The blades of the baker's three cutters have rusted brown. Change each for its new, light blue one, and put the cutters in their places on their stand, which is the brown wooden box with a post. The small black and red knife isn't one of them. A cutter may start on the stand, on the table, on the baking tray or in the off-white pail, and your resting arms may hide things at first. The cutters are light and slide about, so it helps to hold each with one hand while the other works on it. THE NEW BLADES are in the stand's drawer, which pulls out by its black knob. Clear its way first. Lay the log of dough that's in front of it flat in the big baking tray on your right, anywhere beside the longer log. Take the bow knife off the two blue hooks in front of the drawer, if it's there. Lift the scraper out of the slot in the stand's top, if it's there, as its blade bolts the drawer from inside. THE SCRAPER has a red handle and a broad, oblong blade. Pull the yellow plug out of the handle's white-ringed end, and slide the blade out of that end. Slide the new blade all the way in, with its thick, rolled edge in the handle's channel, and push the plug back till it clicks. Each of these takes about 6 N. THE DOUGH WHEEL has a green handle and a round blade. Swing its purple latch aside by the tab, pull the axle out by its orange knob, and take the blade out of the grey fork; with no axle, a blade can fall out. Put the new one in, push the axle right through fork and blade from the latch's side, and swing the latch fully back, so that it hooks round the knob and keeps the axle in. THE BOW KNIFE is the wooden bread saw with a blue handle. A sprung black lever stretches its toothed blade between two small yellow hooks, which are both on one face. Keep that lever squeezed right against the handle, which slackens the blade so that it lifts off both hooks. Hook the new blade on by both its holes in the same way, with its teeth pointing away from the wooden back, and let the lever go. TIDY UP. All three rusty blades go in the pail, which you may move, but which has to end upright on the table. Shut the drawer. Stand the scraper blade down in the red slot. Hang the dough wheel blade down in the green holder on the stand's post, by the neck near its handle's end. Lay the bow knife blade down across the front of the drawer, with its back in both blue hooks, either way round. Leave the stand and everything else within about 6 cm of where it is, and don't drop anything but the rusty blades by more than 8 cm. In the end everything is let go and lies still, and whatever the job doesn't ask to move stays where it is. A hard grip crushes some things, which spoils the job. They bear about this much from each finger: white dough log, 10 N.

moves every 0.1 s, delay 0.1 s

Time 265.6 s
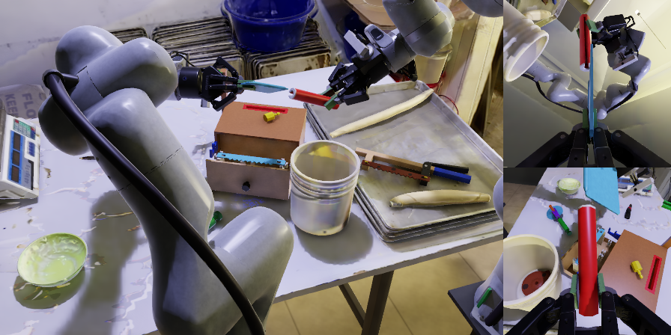C540 R545676527420555476464487592027e628576445 L501656514599496484508429570004e446605420

L500501497
L499501497
L499501497
L499501497
L499501497
L501503498498499502496
L503506500497498504496
L505508501496498505496
L507510502496497506496
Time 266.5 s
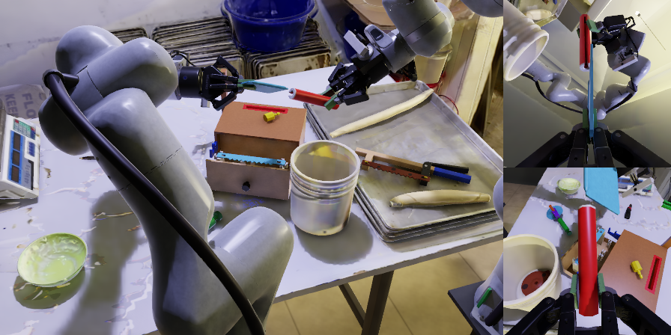C540 R545676527420554476464487592027e628576446 L502656514599497485509430571004e446605420

L506508500497498506496
L506506498498498505496
L504504497499499504496
L503503497500499504496
L502503497500499504496
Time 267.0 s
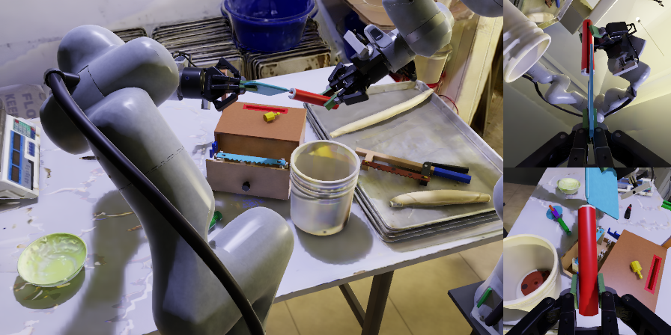C540 R544677527420554476464487592027e628576446 L503657515599498486509432573004e447604420

L502503497500499504496
L502503497500499503496
L502502497
L502501498
hold
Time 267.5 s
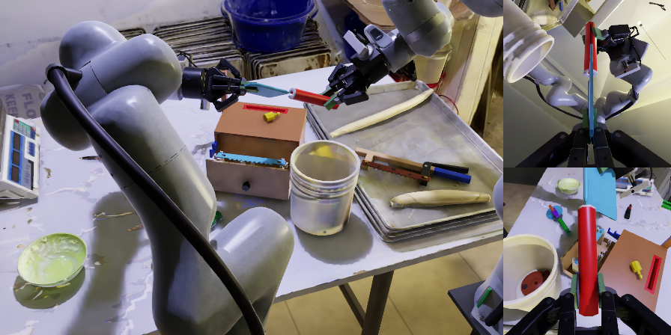C540 R544677527420554476464487592027e628576446 L503658514599501486511433574004e448602420

hold
hold
hold
hold
hold
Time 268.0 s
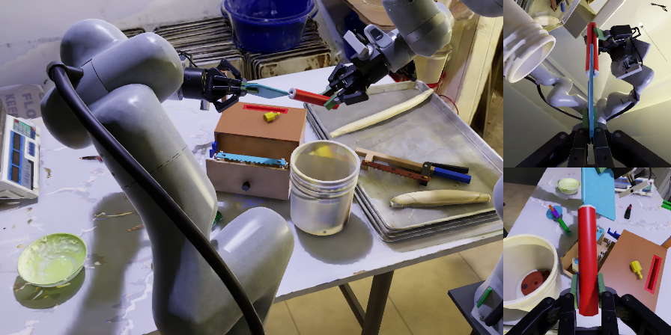C540 R544677527420554476464487592027e628576446 L503658514599502487511433574004e448602419

hold
hold
hold
hold
hold
hold
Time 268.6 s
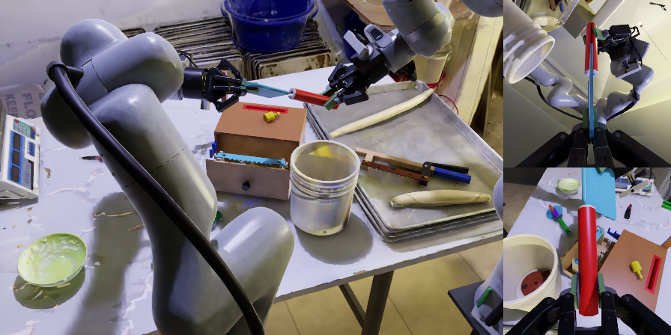C540 R544677527420554476464487592027e628576446 L503658514599502487511433573004e448602419

hold
hold
hold
hold
hold
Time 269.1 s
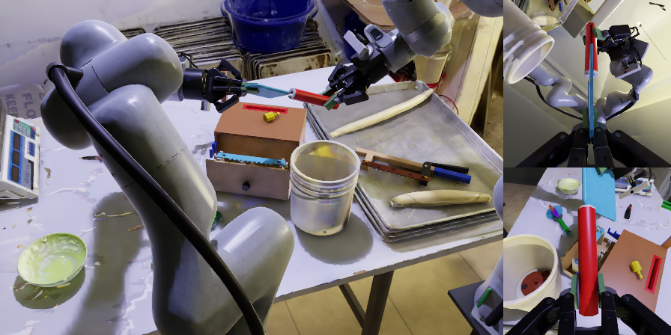C540 R544677527419554476464487592027e628576446 L503658514599501487510433573004e448602419

hold
hold
L500499502
L501499503
L501499503
L501499503
L501500502
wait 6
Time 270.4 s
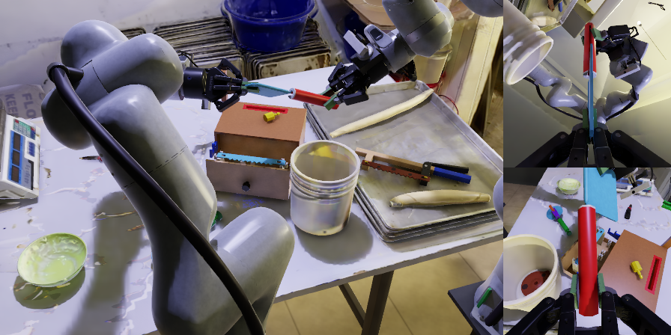C540 R544677527419554476464487592027e628576446 L504658515599501487510432573004e448602420

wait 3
L501500500
L502501501
L504502501
L505503502
L506504503
L507505503
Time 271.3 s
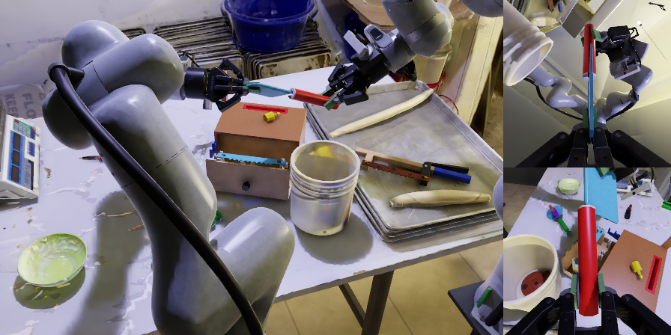C540 R544677527419554476464487592027e628576446 L505659515599501487511432573004e448603420

L506504503
L505503502
L504502502
L503502502
L504503503
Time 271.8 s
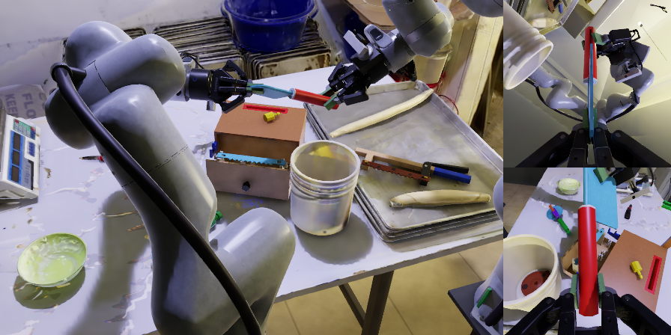C540 R544677527419554476464487592027e628576446 L507660516599501486511433573004e449603421

L506503503
L510505505
L513507506
L515508507
L516509507
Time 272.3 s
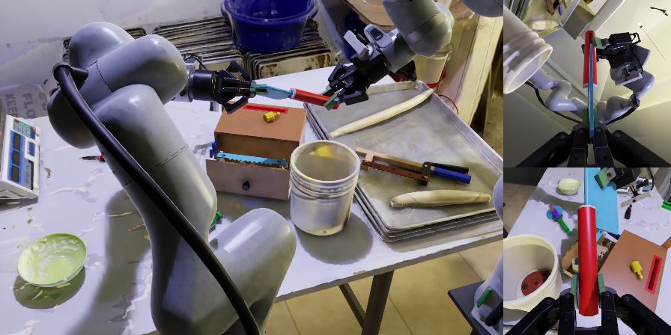C540 R544676527419554476464487592027e628576446 L510662518599501487511433574004e449604423

L517509507
L516509507
L515509507
L515509507
L515509507
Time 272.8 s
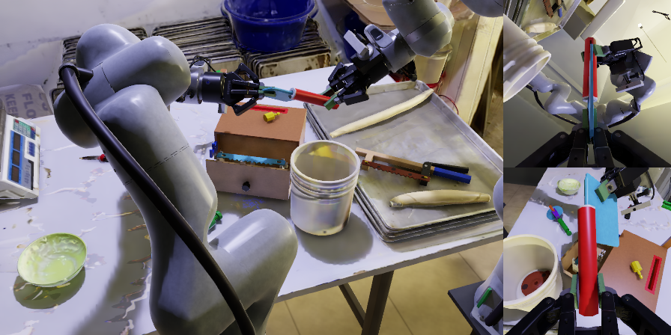C540 R544676527419554476464487592027e628576446 L514664520599501487511433574004e450606425

L515509507
L511506505
L507504504
L504502502
L503502501
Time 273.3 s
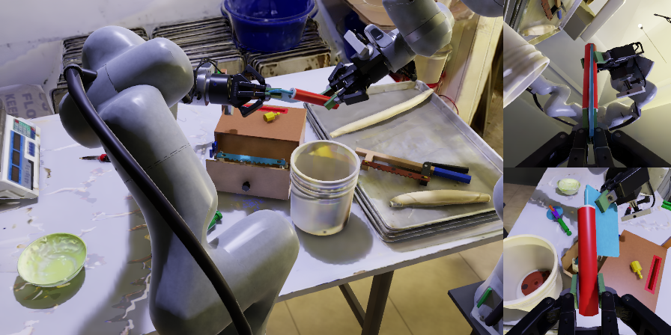C540 R545676527419554476464487593027e628576446 L518666521599501486511434574004e451607427

L503502501
L503502501
L503502501
L502502501
L502501501
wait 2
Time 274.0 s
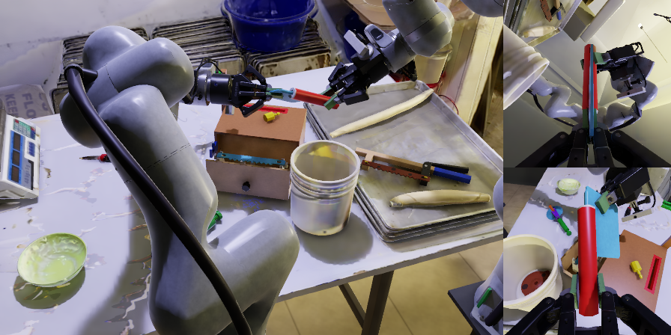C540 R545676527419554476464487593027e628576446 L518667522599501487511433573004e451608427

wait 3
L502502501
L505504502
L510506504
L514508506
L518510507
L521511508
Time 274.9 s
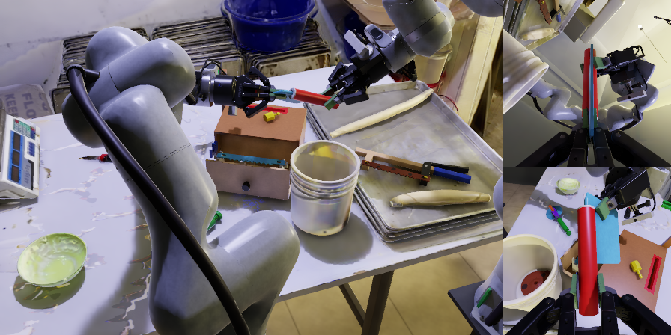C540 R544676527420554476464487593027e628576446 L522669523599502487510433573004e452609429

L521511509
L521511509
L518509509
L516507508
R502499501 L510504506
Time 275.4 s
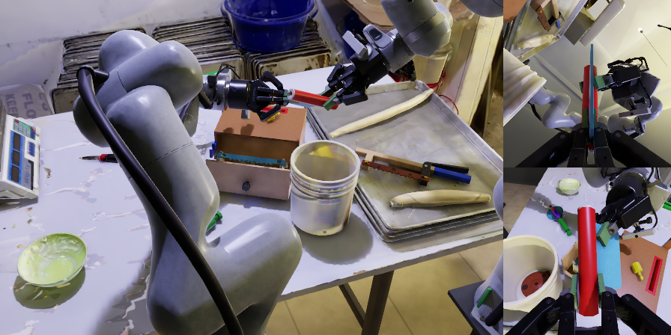C540 R544676527420554476464487592027e628576446 L530674526599502488510433574004e454611432

R502500501 L506502504
L506503504
L508504504
L507504504
R498499498 L507504503
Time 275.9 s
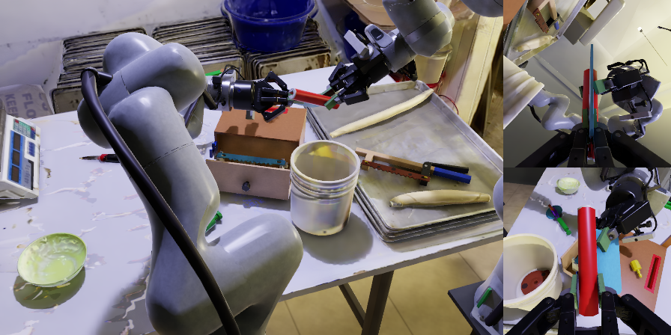C540 R545677528420555477465487593027e628576446 L532675528599501487510433573004e455613434

R498499498 L506504503
R497499497 L506503502
R497499497 L506503502
R497499497 L506503502
R497499497 L506503502
R497499497 L506503502
R497499497 L506503502
R497499497 L506503501
R497498497 L506503501
R497498497 L506503501
R497498497 L506503501
R497498497 L506503501
R497498497 L506503501
R497498497 L506503501
R497498497 L506503501
R497498497 L506503501500500500518
R497498497 L506503501500501500518
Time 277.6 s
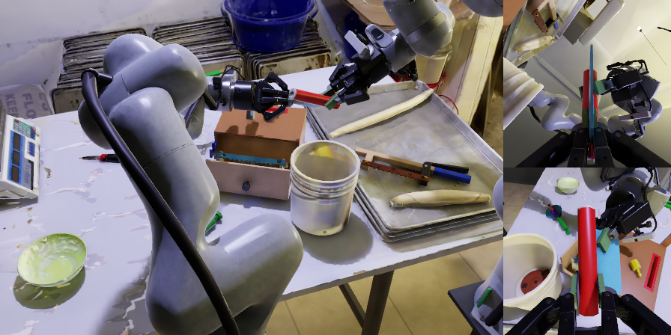C540 R545677528420555477465487593027e628576446 L532675528599501488510433573004e455614434

R497498497 L506503501500501500518
L502501500500501500505
R505499505 L495499500
R505499505 L493498499
R505499504 L493498499
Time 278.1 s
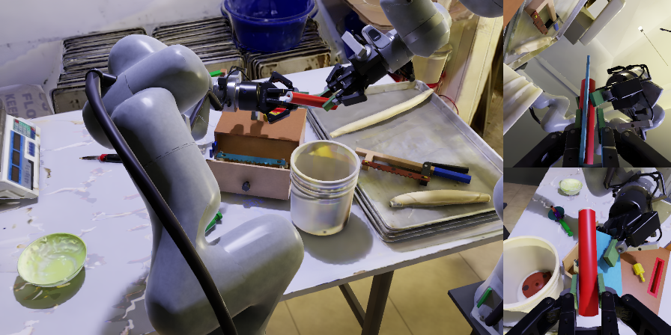C540 R543677526420554475463487592027e628576446 L535676529599501487510433573022e456615435

R505499504 L494498498
R504499504 L495498497
R503499503 L497498496
R501499502 L498498496
L499498497
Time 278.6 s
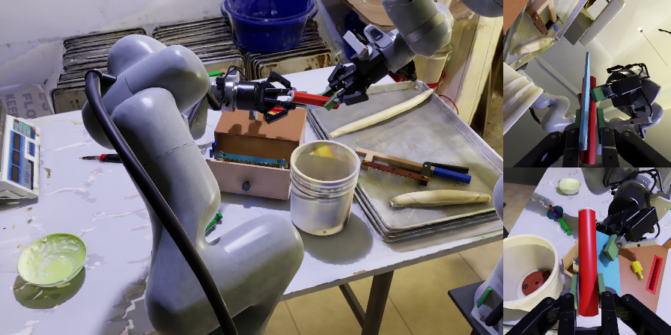C540 R544677527420555476464487592027e628576446 L534676529599501487510433573022e456615435

L499499498
L500499498
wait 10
L500501498
hold
hold
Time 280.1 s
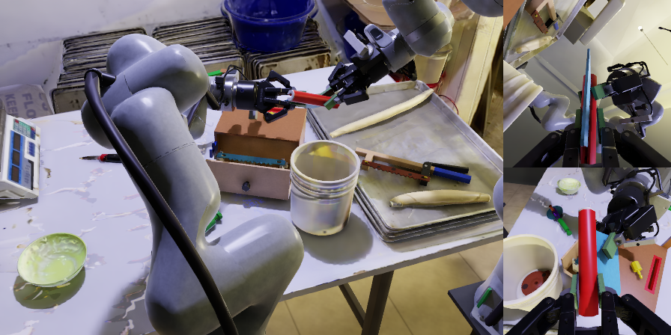C540 R544676527420555476464487592027e628576446 L534675528599501487510433573022e456614435

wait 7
L489500502
L477500504
L463500505
L453500507
L449501508
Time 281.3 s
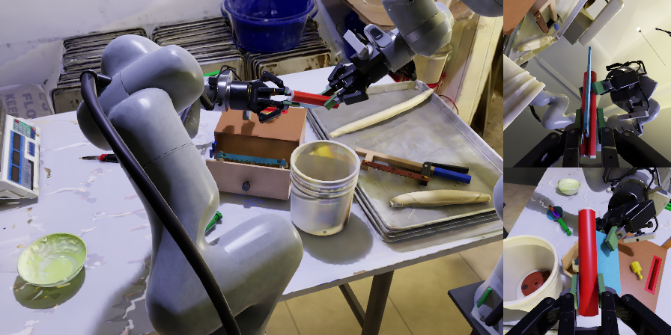C540 R544676527420554476464487592027e628576446 L526675528599501488509433574022e454615433

L450502510
L459503512503501500520
L467504513505501500520
R503506499492503499490 L488503516516500503518
R505512497484505498490 L506502517527500506506
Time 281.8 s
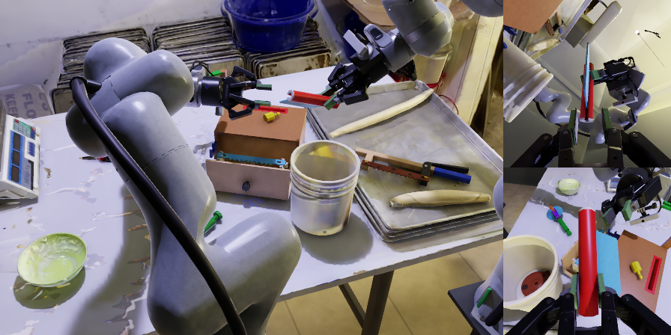C540 R544676527419554476465489593027e628577446 L510673531599504490510430571042e451615432

R507521495475507497490 L524504521543500511500
R511529494468507497490 L535507522554500517500
R512529497471505497490 L535513520560502521500
R511526501475504498490 L530519516562503525500
R508518504484501499490 L517527513562506527500
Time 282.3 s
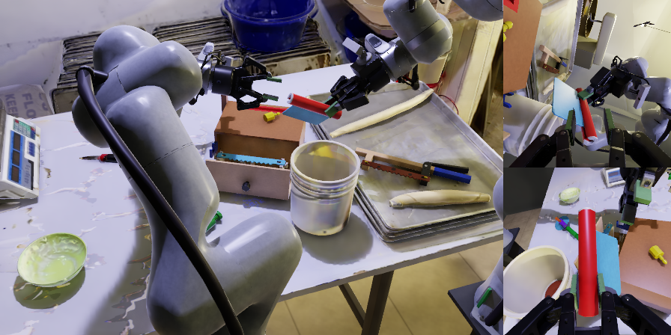C540 R546682524419549468475521595027e628579451 L520675540597525501524404516042e455609431

R506511504491499499490 L505533512562508528500
R504506503496498499490 L492539512560512530500
R505503502498498499490 L484542513559514531500
R505502501 L475542514556516532500
R505503500499497500490 L469540515554518533500
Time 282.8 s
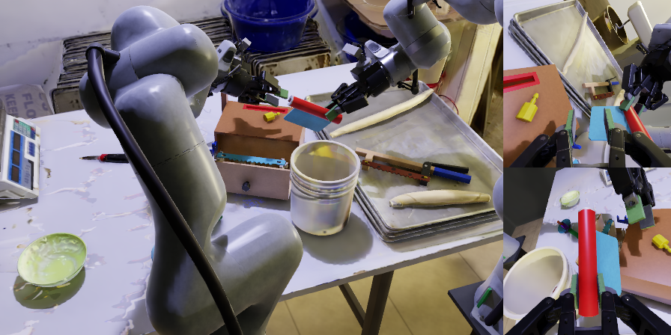C540 R546684525418547467477527594027e627581455 L518688546583551522554436445042e461600427

R506504500 L466534514547518531500
R505505500 L465528512540517529500
R504505501 L471520510530514522500
R502503501 L477513508523511517500
L488507506514507510500
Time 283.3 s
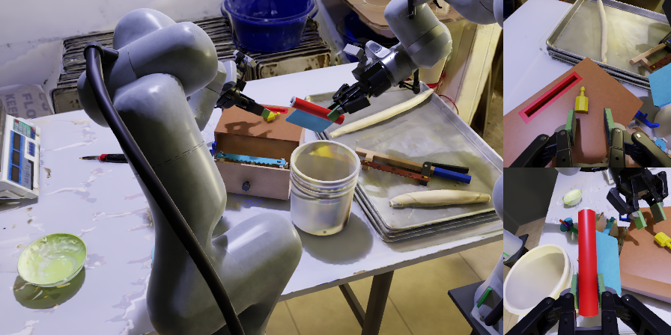C540 R548685525419546464475528593027e628582456 L506700550568564537554491416042e461599425

L495503504508505506500
L500502503504503503500
L502501503503502502500
L502500503502502501500
L502500503502502501500
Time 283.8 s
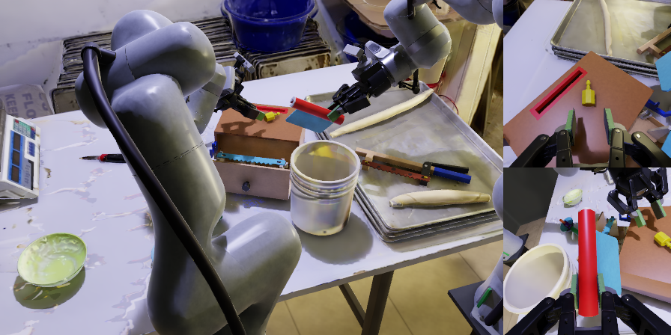C540 R548685525419546464475528593027e627582457 L504700551566564539552498415042e460599425

L501501503
L500501503
L500501503
L500501503
L500501503
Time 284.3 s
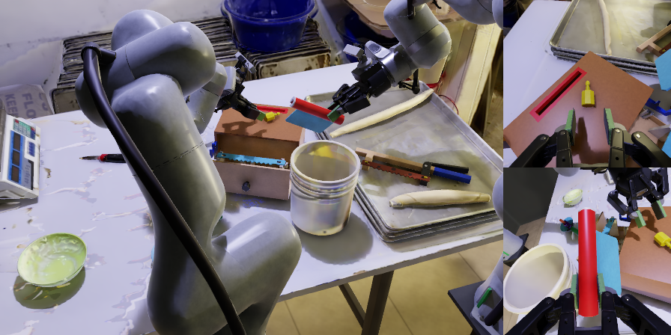C540 R548685525419546464475528593027e627582457 L504700551566565538551500414042e460599425

L500501503
L500501503
L506506507
L512512510
L516516513
L518518514
L518517514
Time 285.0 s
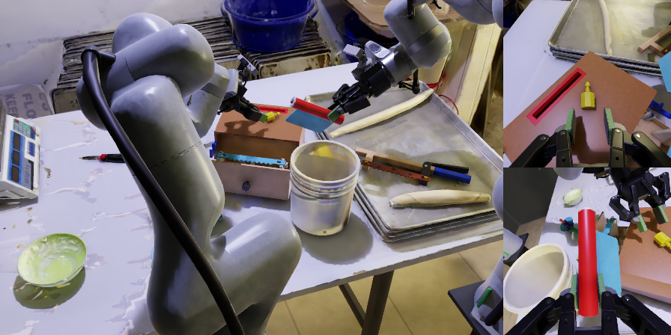C540 R548685525419546464475528593027e627582457 L507704552566564539551500414042e460601427

L517516514
L511510511
L506506508
L501503505
L499501504
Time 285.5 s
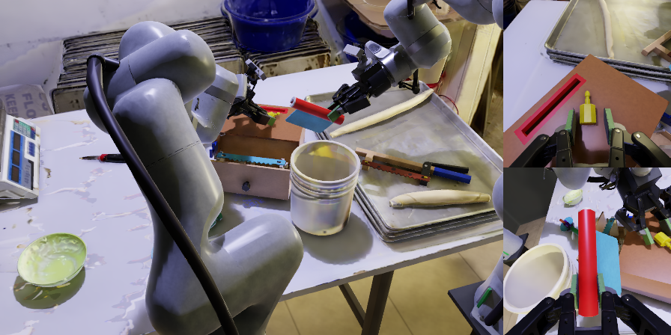C540 R548685525419546464475528593027e627582457 L512707555567563539550500414042e460605431

L499501503
L501501502
L502501500
hold
L500500499499500500460
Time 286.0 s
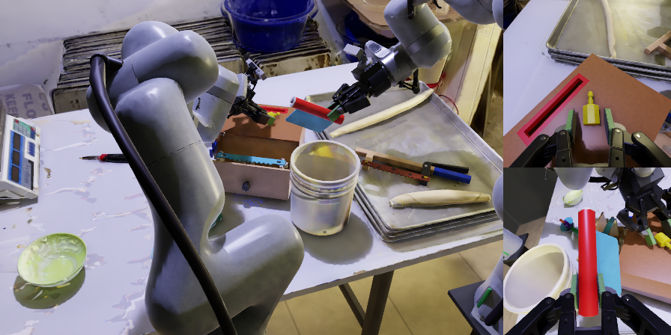C540 R548685525419546464475528593027e627582457 L512708556566564539550501414042e461606432

L499499499499500500460
L499499499499499499460
L500498498499500499476
L500499498499500500478
L500499498499500500478
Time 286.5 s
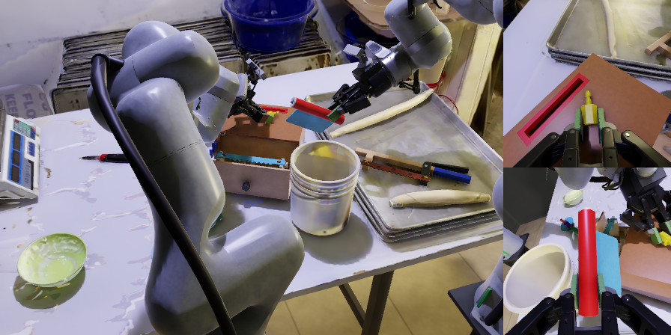C540 R548685525419546464475528593027e628582456 L511708556566564539551500414023e461606432

L500499498499500500478
L500499498
L500499498
hold
hold
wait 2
